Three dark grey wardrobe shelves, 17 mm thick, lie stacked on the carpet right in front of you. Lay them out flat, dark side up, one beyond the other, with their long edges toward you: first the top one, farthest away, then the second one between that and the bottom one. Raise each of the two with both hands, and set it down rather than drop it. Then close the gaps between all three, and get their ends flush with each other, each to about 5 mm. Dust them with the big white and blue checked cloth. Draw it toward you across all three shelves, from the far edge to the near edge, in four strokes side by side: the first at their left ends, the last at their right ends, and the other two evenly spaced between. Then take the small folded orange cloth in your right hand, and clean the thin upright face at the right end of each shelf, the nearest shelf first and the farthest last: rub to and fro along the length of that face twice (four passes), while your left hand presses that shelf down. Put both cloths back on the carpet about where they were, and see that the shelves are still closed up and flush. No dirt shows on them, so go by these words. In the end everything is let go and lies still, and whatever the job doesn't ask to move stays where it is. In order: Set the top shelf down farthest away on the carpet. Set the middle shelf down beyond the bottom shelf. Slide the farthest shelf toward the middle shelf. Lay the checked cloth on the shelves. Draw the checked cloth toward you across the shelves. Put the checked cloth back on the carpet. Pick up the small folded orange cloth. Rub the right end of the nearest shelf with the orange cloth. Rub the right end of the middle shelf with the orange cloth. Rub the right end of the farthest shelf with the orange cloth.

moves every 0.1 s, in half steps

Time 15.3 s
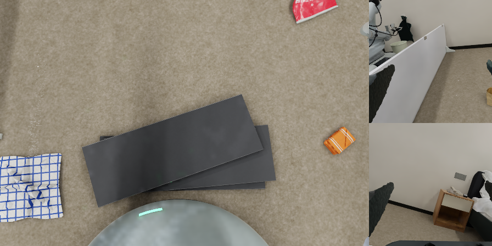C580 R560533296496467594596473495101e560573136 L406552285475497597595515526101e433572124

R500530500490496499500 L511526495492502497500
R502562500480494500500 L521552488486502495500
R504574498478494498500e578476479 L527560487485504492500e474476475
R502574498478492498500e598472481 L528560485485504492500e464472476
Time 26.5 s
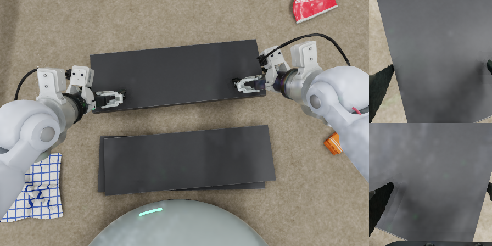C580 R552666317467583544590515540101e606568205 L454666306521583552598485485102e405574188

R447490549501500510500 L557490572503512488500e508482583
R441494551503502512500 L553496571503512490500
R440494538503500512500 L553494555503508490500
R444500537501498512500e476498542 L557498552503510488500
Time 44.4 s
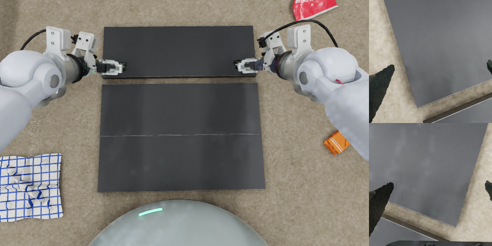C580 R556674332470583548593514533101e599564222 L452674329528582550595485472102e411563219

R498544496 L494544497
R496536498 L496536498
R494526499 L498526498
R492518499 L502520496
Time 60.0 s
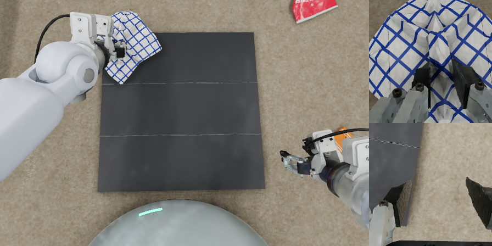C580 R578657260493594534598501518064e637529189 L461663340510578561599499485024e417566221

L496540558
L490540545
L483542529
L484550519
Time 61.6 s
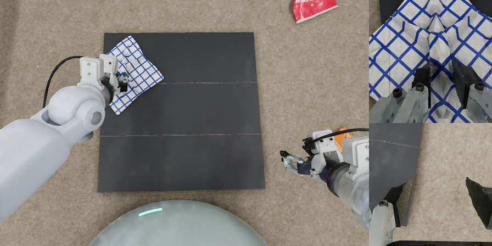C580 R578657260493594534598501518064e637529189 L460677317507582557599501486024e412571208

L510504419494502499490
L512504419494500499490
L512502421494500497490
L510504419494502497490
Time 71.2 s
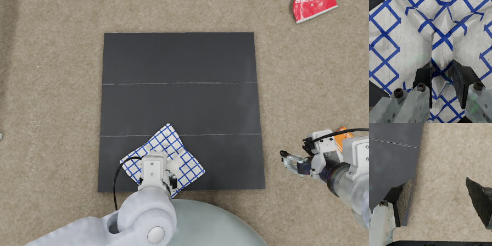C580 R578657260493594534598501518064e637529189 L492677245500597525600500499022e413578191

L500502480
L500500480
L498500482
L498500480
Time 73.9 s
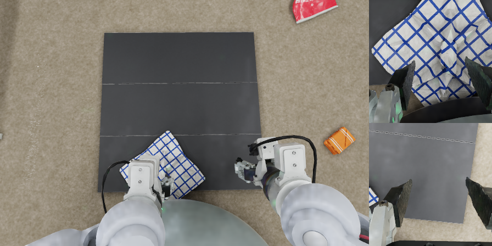C580 R549658255497595530599499511064e624553190 L487663243500597524600500496059e405574190

R425500489e460548518 L450462535506510499500
R425502487498502504500e462542520 L448466539506510499500
R431502489498504502500 L446476535506510499500
R433502489 L439484530506512499500e439444512
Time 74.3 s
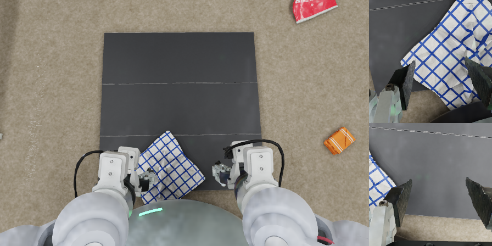C580 R538658252498596529600500509064e617561192 L477659247503597526599500490059e396567190

R427502489498504502500 L435488530506512499500e441440512
R431502489 L437488530506512499500
R429502489498504502500 L435492526506514499500
R431502489498504502500e446536517 L435492526506512501500
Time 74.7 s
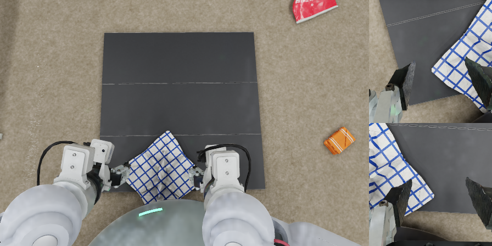C580 R524658250498596528600500506064e606570193 L463658252506596529598499481059e384556191

R431502489496504500500e442534518 L433492526506512501500
R431502489 L433492528506512499500e457438504
R429502489498504502500 L429494527504512500500e461438506
R433502489 L441494526504512500500
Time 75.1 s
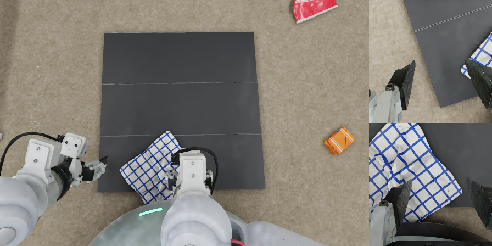C580 R509659247499597526600500503064e593577196 L449657256510595531596499471059e376543190

R438502492498504500500 L452494521504508500500
R446502493 L458496516504506500500
R458502494 L468496515504506500500
R478502498 L483496512e491478509
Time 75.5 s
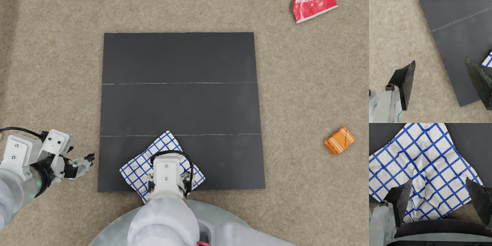C580 R500659246499597525600501501064e585581196 L441658258511594531594500467059e373538188

R482500498500502500500 L495494510e494484516
R480500500 L499494508
R476500498 L499494508
R482502498498502500500 L501494508
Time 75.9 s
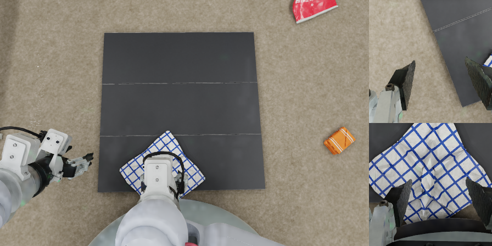C580 R495659245499597525600501500064e581582196 L441658258511594532594500467059e372536190

R484500498 L501494508
R484500500 L501494506e499488514
R484500500 L502496504e498488516
R488500499
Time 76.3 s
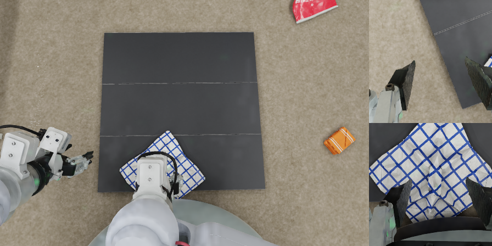C580 R493659244499597524600501500064e578583197 L441657259511594532594500467059e372535192

R494500499
Re499498512
Re501498512
hold
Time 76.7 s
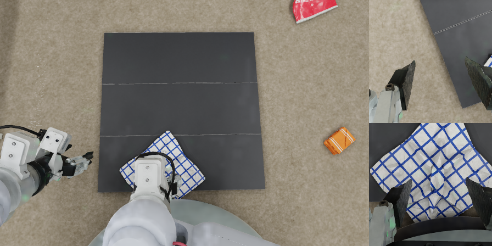C580 R492659244499597524600501500064e578583198 L441657259511594532594500467059e372535192

hold
hold
hold
R499524490500508500500
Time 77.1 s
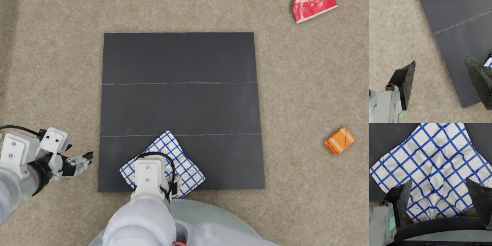C580 R492660245500597525600501498064e577583197 L441657259511594532594500467059e372535192

R500548480500514500500
R499560474498510500500
R498558478498506500500
R499550486
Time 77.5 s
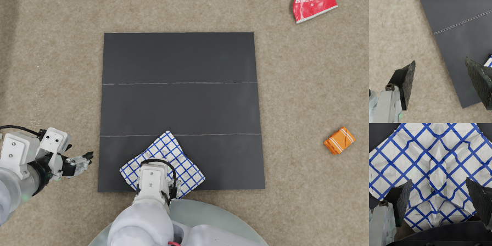C580 R492670242501597525600501492064e575584195 L441657259511594532594500467059e372535192

R499546488
R499534492500500500477
R499524494500500500477
R496512496498500500460
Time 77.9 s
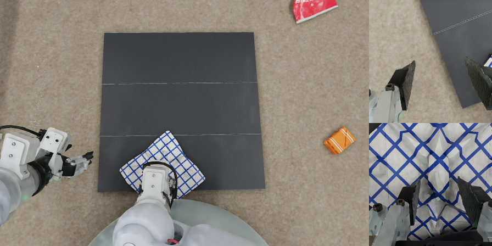C580 R493676241502597525600500491045e575584194 L441657259511594532594500467059e372535192

R496504498500500500460
R496500500500500500466
R496500500500500500478e501498508
R496494498500500500478
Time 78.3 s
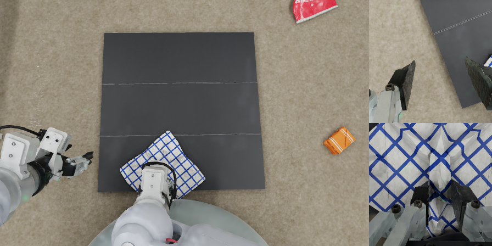C580 R492677240502597524600500491023e574584195 L441657259511594532594500467059e372535192

R498490500500498500478
R500472504
R501456510
R504454537504498502490
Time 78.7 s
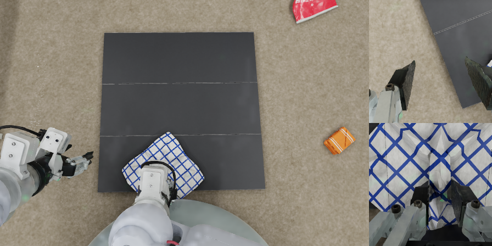C580 R493671241502597524600500493023e576584196 L441657259511594532594500467059e372535192

R511458557506494503490
R513470552
R513478553504496502490
R514484562504494502490
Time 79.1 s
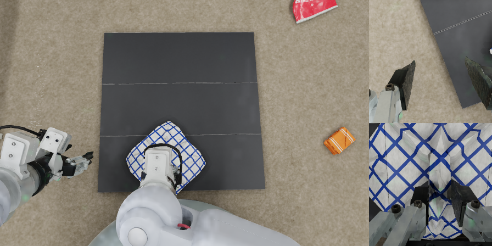C580 R495666251500596526600501497023e579582201 L441657259511594532594500467059e372535192

R519486570506496501490
R517488570504494500490
R518492564504494500490
R518490562504496500490
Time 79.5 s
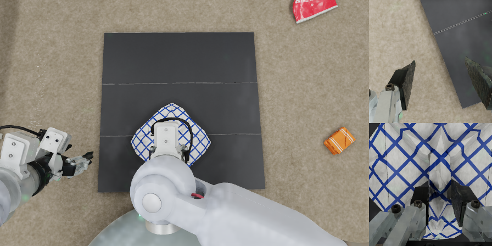C580 R499664264499596529600501501023e581580207 L441657259511594532594500467059e372535192

R512494543
R508494537504498500490
R507496529
R508496525502498500490e511486529
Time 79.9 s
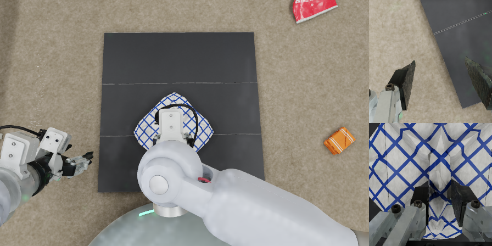C580 R501663270498595531600501503023e583578210 L441657259511594532594500467059e372535192

R506496521e511484531
R506496521502498500490
R502498516
R503498514502498500490
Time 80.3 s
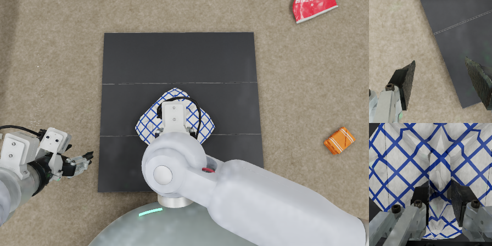C580 R502662274498595531600501504023e584576214 L441657259511594532594500467059e372535192

R504498517
R503498512e506488521
R501498506e504490518
R500498504
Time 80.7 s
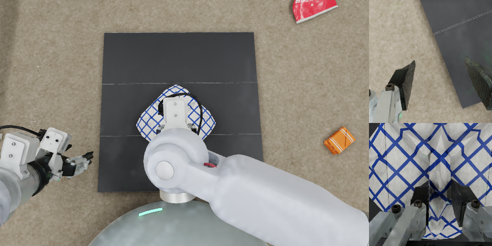C580 R502662276498595532600501504023e585575217 L441657259511594532594500467059e372535192

hold
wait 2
R507500529502496500490
R517500558504492500490
R525498573504494498490
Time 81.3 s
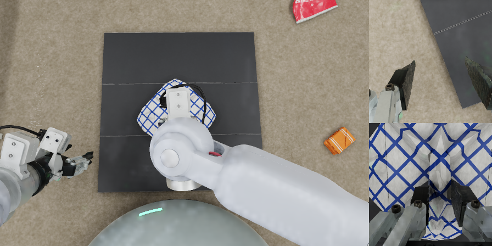C580 R504662283496594533600502508023e586573220 L441657259511594532594500467059e372535192

R525498573504494498490
R523498575506494501490
R525500573506496499490e510470543
R525500571504494498490e508468547
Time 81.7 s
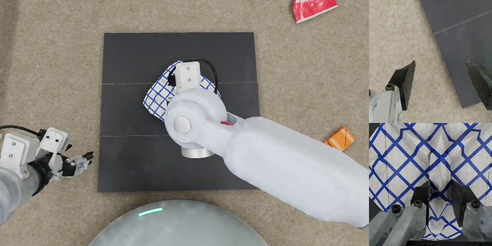C580 R507662296494593535599502513023e587568226 L441657259511594532594500467059e372535192

R523498575504492498490
R527498571504494498490
R525500571506494499490
R525500571506494499490e500466540
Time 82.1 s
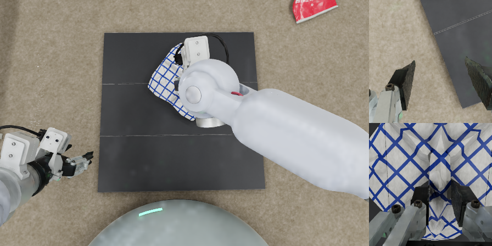C580 R511662310491592538598502518023e588564233 L441657259511594532594500467059e372535192

R525500569504494498490e500464544
R527498573504494498490
R529500573504494498490
R524500569504494498490
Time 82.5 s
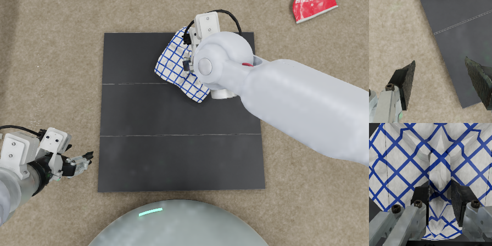C580 R515662324489591540597502523023e586558240 L441657259511594532594500467059e372535192

R519502570504494498490
R517506572504494498490e474470540
R520508566e472470539
R516518566504498498490
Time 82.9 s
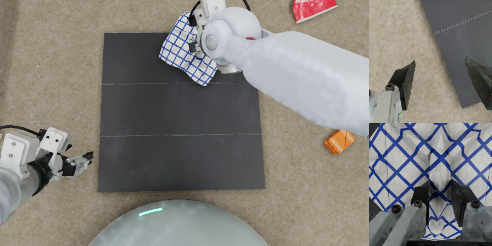C580 R518663336488590541596501526023e582553247 L441657259511594532594500467059e372535192

R508532565
R507532553
R508536541
R507546533
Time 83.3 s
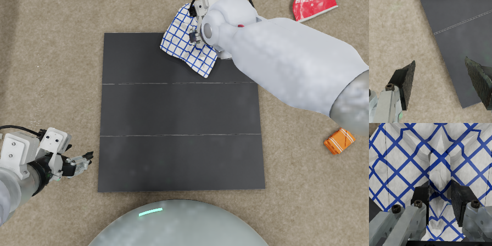C580 R518670347486590542596502527023e568553251 L441657259511594532594500467059e372535192

R506546517
R509538507
R508526485
R506520462
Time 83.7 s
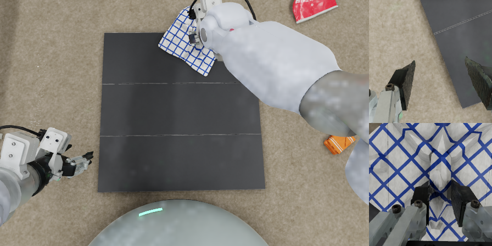C580 R518675349488589543596500527023e560555251 L441657259511594532594500467059e372535192

R503518432496504500490
R500514416494506499490
R492510419494502501490
R490508421496502502490
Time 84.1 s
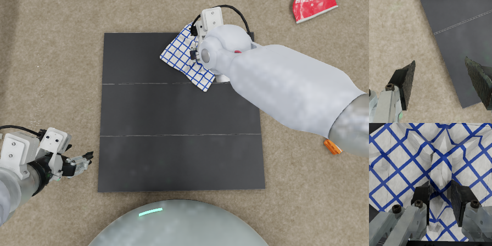C580 R520676336491590543597499523022e574558246 L441657259511594532594500467059e372535192

R492508417496504502490
R492510415494504501490e545508476
R494508417496504502490e541506476
R496506415496504500490
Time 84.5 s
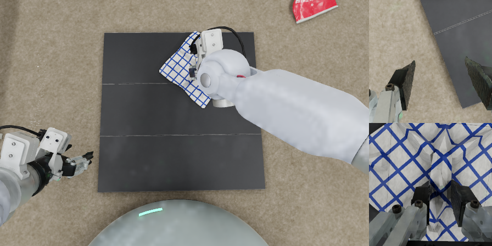C580 R520676322492591542598500518022e583559241 L441657259511594532594500467059e372535192

R496510413494504499490
R494506417496504502490
R496506417496504502490
R498508417496504502490
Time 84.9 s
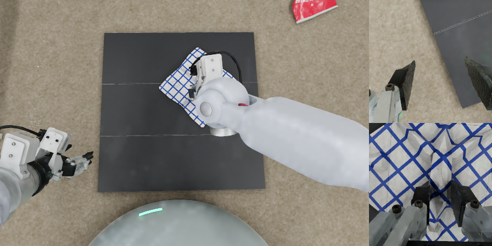C580 R520677308494591541599500515022e589561235 L441657259511594532594500467059e372535192

R496506417496506500490
R498506413494506499490
R494506417494504501490e521522454
R498506419496504502490e521522452
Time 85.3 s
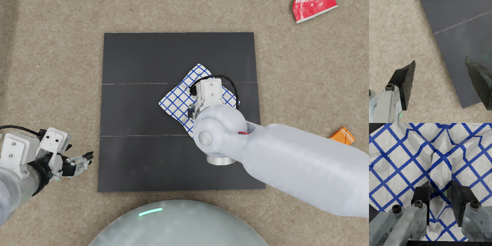C580 R520677294496592539599500511022e594564228 L441657259511594532594500467059e372535192

R498506413496506502490
R500506418496506500490
R498504419496504500490
R498504417496504500490
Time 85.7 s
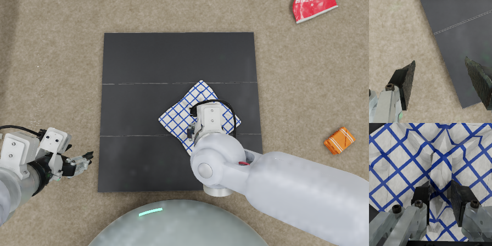C580 R520677281497592538600500507022e597566222 L441657259511594532594500467059e372535192

R500506418494504499490
R500506418496504500490e513516453
R500504416e513516449
R500506414496504502490
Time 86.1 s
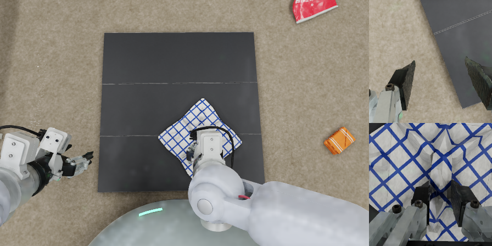C580 R520677267499593538600500504022e599569214 L441657259511594532594500467059e372535192

R502504420
R502504418
R502506418
R502504422
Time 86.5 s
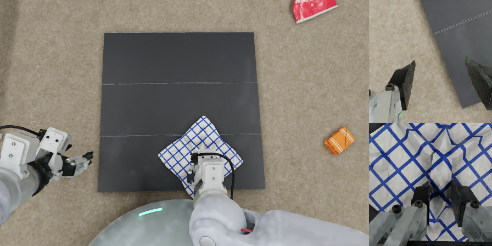C580 R521677251499593537600501502022e602570207 L441657259511594532594500467059e372535192

R501500426e510506459
R500484456e511502469
R500468484
R499448532
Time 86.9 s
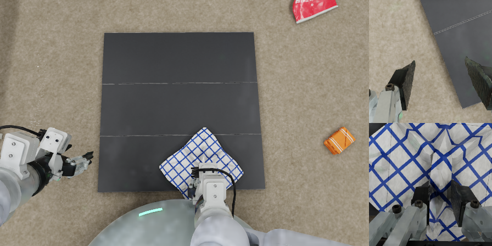C580 R521673244499594535600500503022e604569203 L441657259511594532594500467059e372535192

R497438556
R497438574
R495444570
R498466542
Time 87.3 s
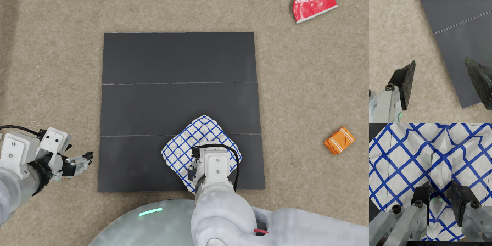C580 R521663255499594535600500503022e605567208 L441657259511594532594500467059e372535192

R498486518e498502496
Re499504490
hold
hold
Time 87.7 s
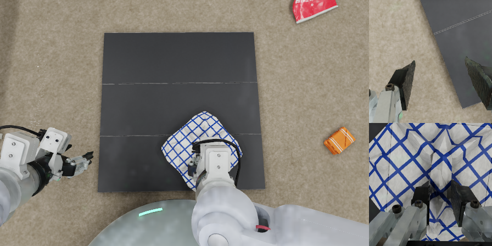C580 R521662257499593536600501502022e605567208 L441657259511594532594500467059e372535192

hold
R507500527500502500490
R517500558502506498490
R525498577506508499490
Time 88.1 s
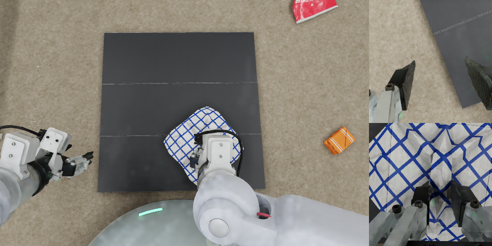C580 R523662264500593537600500500022e605567210 L441657259511594532594500467059e372535192

R523498575506508501490
R525500573504510498490
R527498575504510498490e489504509
R523498575504508498490e489504509
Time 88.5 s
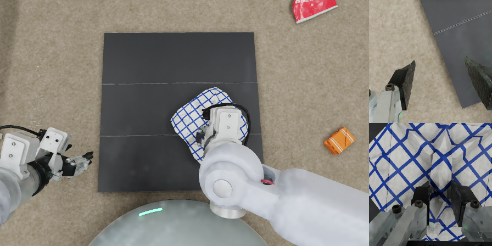C580 R526662276502592539600500495022e604566212 L441657259511594532594500467059e372535192

R525500573504510500490
R523500571504510500490
R523498575504508498490
R521500574504508498490
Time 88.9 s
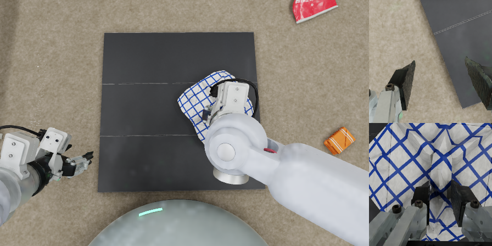C580 R531662289505591541599499489022e602566216 L441657259511594532594500467059e372535192

R523498575504508500490
R525498573504508500490
R527498575506510499490e477508514
R523500573504510498490e473510513
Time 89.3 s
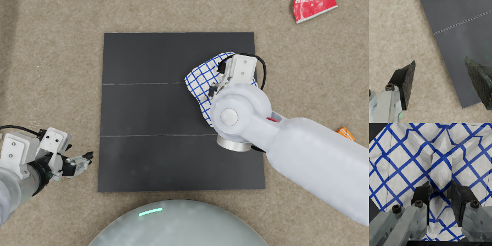C580 R536662305508590544598499483022e598567220 L441657259511594532594500467059e372535192

R522502568504510500490
R525500573504510500490
R525498573504508498490
R525496575504508498490
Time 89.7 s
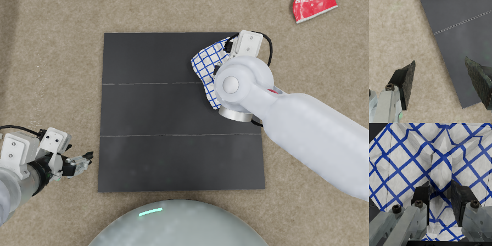C580 R540662319511589545597500477022e593567225 L441657259511594532594500467059e372535192

R525498575504508498490
R525498573504510498490
R523502573504508500490e461500526
R521504574504508500490e457500528
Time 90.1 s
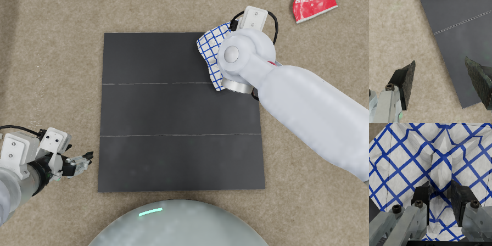C580 R544662331513587547596500473022e587566230 L441657259511594532594500467059e372535192

R522506566502508500490
R514518566
R510530567502504498490
R509532555
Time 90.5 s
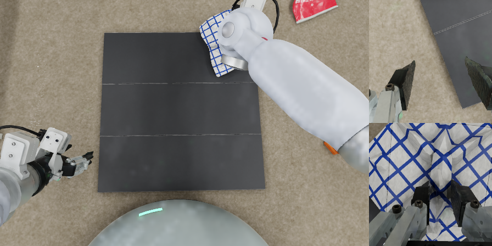C580 R546667346515587548595501469022e575564238 L441657259511594532594500467059e372535192

R506538539
R509546531
R509544515
R510536503
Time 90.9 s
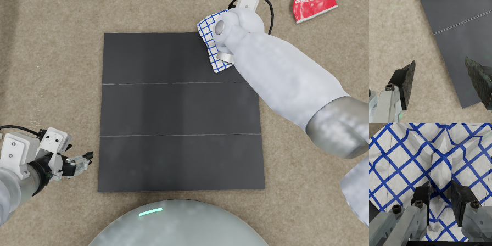C580 R546675351515587548595501469022e564563243 L441657259511594532594500467059e372535192

R510520483
R508512461498502500490
R506512434496504502490
R502510422494504503490
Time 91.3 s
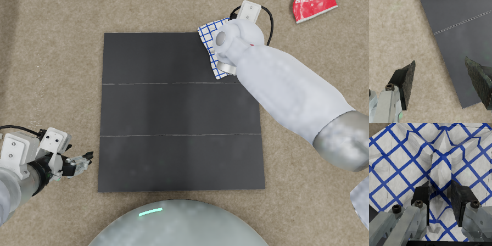C580 R547676346517586547594500467022e568565240 L441657259511594532594500467059e372535192

R497510425494502503490
R497508425496504504490
R498506421496504504490
R498508419494504503490
